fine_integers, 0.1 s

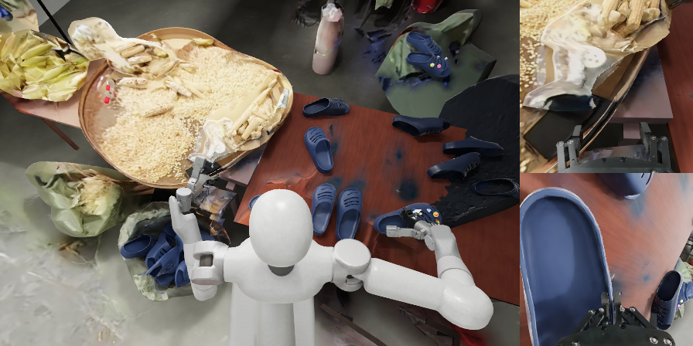R 300 -587 144, 66 10 -74, 71 25 66, 6. L 462 317 203, 78 -22 -58, -27 -96 0, 70. Camera -155 39 1390, 47 3 -88, 3 -100 -2
30038,-58721,14397,15209,20334,6914,568,46192,31674,20284,26619,-3744,13721,7040

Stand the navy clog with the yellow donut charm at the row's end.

29001,-58992,14722,12985,22258,7050,0,46192,31674,20285,26619,-3744,13721,7040
